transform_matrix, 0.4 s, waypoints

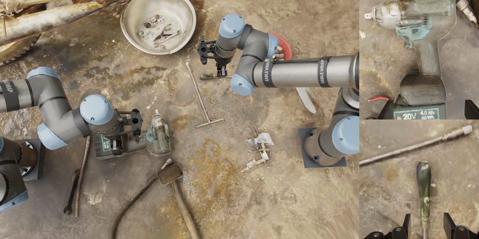R 338 -209 76, 0 -1 -100, 100 0 0, 46. L 44 181 169, 0 0 -100, -100 -7 0, 87. Camera -199 -13 1150, 29 -2 -96, -4 -100 1
right matrix: 0.004 1.000 0.000 0.338 1.000 -0.004 -0.007 -0.209 -0.007 0.000 -1.000 0.076; gripper: 0.046
left matrix: 0.073 -0.997 0.004 0.044 -0.997 -0.073 0.002 0.181 -0.002 -0.004 -1.000 0.169; gripper: 0.087

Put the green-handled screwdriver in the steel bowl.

right matrix: -0.010 1.000 0.001 0.338 1.000 0.010 -0.006 -0.194 -0.006 0.001 -1.000 0.018
left matrix: 0.073 -0.997 0.003 0.044 -0.997 -0.073 0.003 0.182 -0.002 -0.003 -1.000 0.169; gripper: 0.088
